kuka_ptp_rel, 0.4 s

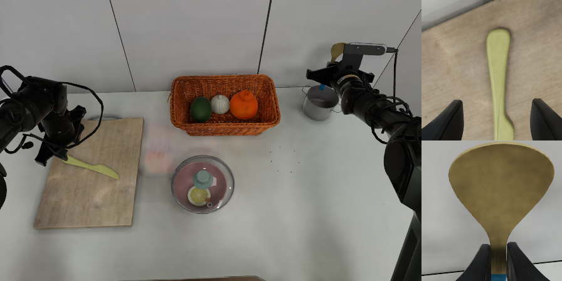R joints -5 125 -88 3 -12 -2, 621 -378 167, 91 -12 -39, -13 -99 -1, 10. L joints -2 118 -91 15 62 -76, 433 325 103, 8 20 -98, 92 -40 0, 45. Camera 11 -11 750, 55 -3 -84, -5 -100 0

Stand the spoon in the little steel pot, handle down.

R: PTP_REL {A1 0.03, A2 5.17, A3 -1.21, A4 -0.14, A5 -3.81, A6 0.20}
R: GRIP(5.6)
L: GRIP(44.8)
